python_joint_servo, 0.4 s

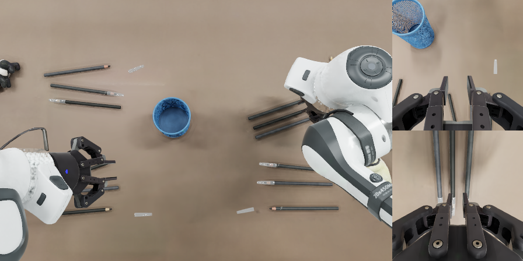R joints -20 24 35 -111 -21 130 -81, 600 -264 47, 2 -3 -100, 94 34 1, 18. L joints -11 -13 -10 -142 -41 132 95, 443 191 142, 4 -48 -88, -100 -9 1, 31. Camera 437 13 883, 12 -1 -99, -1 -100 1
right.servo_j([-0.341, 0.412, 0.613, -1.943, -0.363, 2.271, -1.411])
right.gripper.move(0.018)
left.servo_j([-0.186, -0.235, -0.173, -2.471, -0.720, 2.301, 1.661])
left.gripper.move(0.031)

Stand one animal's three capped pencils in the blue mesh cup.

right.servo_j([-0.408, 0.418, 0.609, -1.956, -0.324, 2.286, -1.488])
right.gripper.move(0.019)
left.servo_j([-0.144, 0.150, -0.078, -2.124, -1.121, 2.137, 2.056])
left.gripper.move(0.032)
